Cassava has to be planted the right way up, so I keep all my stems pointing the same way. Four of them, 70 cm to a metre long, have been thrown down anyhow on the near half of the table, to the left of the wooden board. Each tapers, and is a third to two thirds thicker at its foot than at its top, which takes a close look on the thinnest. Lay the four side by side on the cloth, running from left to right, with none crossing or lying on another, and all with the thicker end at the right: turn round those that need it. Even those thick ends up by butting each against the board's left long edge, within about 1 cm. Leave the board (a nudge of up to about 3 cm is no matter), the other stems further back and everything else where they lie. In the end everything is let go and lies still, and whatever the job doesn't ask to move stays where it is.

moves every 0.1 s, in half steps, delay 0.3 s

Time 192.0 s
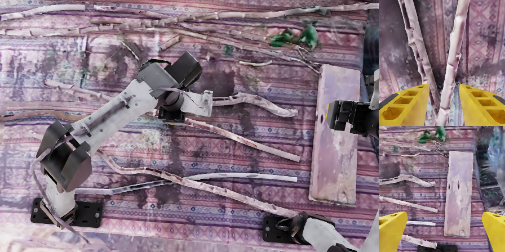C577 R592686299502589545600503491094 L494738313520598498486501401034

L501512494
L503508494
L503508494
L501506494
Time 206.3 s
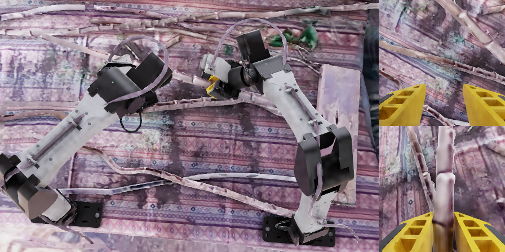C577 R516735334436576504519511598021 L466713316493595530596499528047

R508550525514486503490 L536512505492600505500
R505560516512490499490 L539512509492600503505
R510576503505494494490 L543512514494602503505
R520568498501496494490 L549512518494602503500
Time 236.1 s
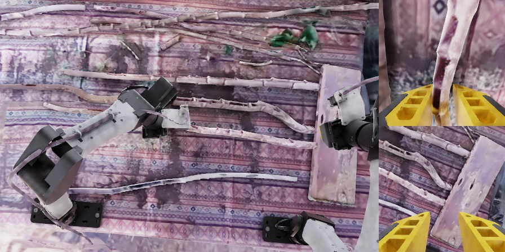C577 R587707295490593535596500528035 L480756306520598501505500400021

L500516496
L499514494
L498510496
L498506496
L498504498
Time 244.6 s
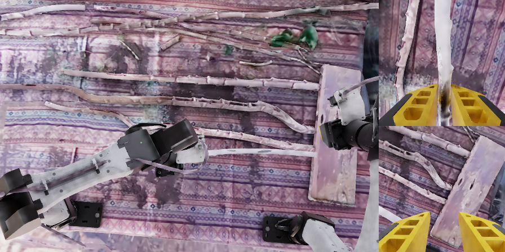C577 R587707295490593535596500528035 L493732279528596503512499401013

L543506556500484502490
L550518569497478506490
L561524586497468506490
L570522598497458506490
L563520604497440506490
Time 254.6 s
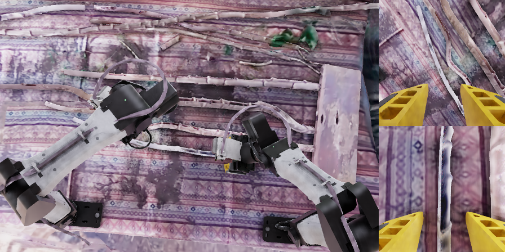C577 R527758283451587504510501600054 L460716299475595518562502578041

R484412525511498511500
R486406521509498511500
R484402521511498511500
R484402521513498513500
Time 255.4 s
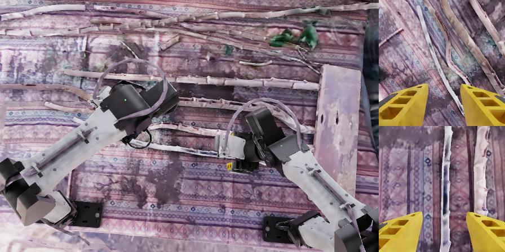C577 R528742283451587504510501599054 L460716299475595518562502578041

R583428533504554496500
R599424539503564494500
R613416544503572492500
R619414544503574492500
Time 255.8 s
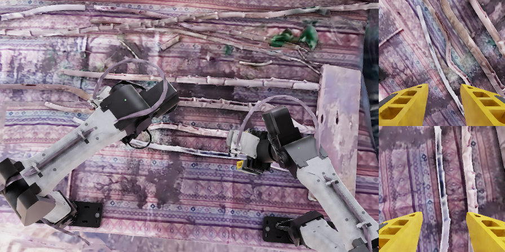C577 R539736283454588510529504596054 L460716299475595518562502578041

R623410545505576492500
R623406543505576490500
R617406538505572492500
R613408536505568492500
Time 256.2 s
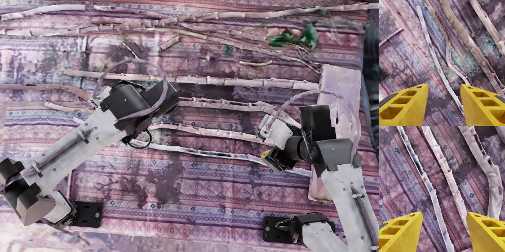C577 R558727288466591522564505577054 L460716299475595518562502578041

R600422531503560494500
R586432526503552494500
R565444518503540494500
R551452514502532496500
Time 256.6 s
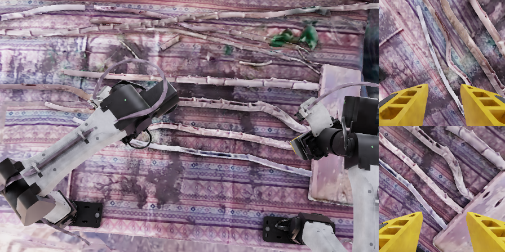C577 R577715293480593532588502548054 L460716299475595518562502578041

R531462509504520496500
R519470508504512498500
R510472505506508499500
R508474505506506499500
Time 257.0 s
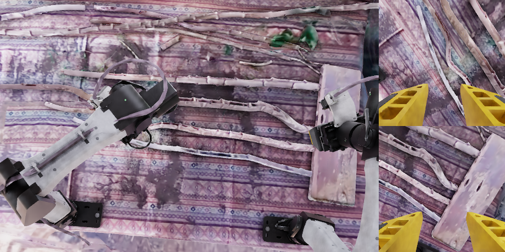C577 R585711295487594533595502532054 L460716299475595518562502578041

R508474505506504499500
R508474505506504497500
R506478505506504499500
R504486500
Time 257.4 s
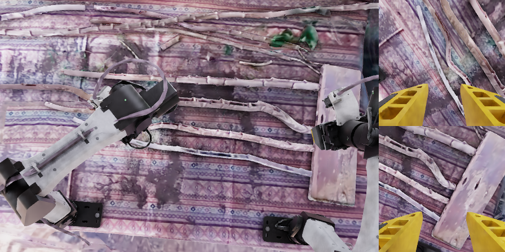C577 R586710295488594533595502530054 L460716299475595518562502578041

R502492498
R500494500
R498496500
R498496500
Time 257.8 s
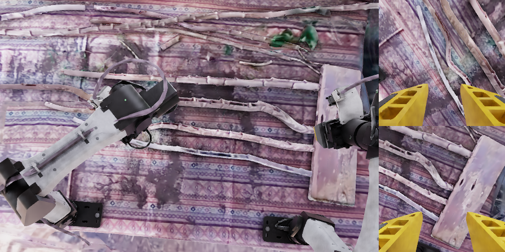C577 R587708296489593535596501528054 L460716299475595518562502578041

hold
hold
hold
hold
hold
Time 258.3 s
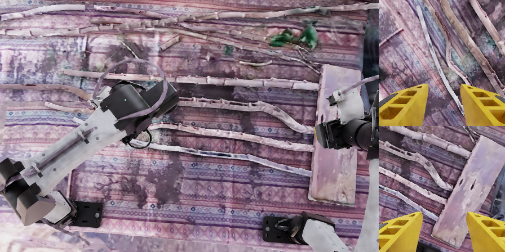C577 R587707296489593535596500528054 L460716299475595518562502578041

hold
hold
hold
hold
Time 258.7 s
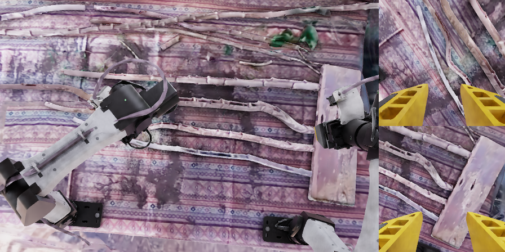C577 R587707296489593535596500528054 L460716299475595518562502578041

hold
hold
hold
hold
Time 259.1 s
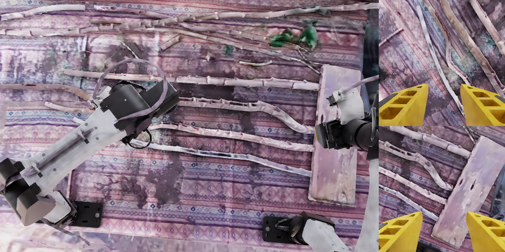C577 R587707296489593535596500528054 L460716299475595518562502578041

hold
hold
hold
hold
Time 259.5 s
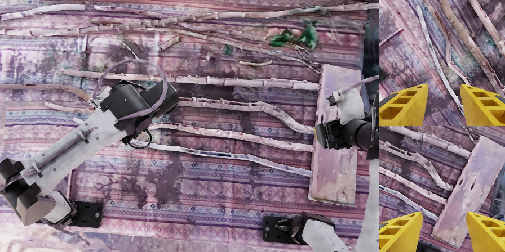C577 R587707296489593535596500528054 L460716299475595518562502578041

done
